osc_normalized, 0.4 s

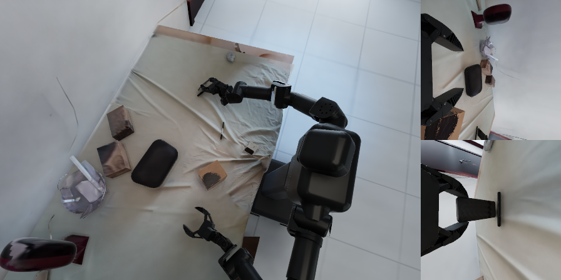R 691 -463 136, 74 -41 -53, 49 87 1, 69. L 478 381 303, 92 -25 -31, -26 -97 0, 92. Camera 386 303 1449, 10 -28 -96, -94 -33 0

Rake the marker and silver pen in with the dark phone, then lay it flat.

[0.003, 0.000, -0.064, 0.000, 0.000, 0.000, 0.43, 0.000, 0.000, 0.000, 0.000, 0.000, 0.000, -0.95]
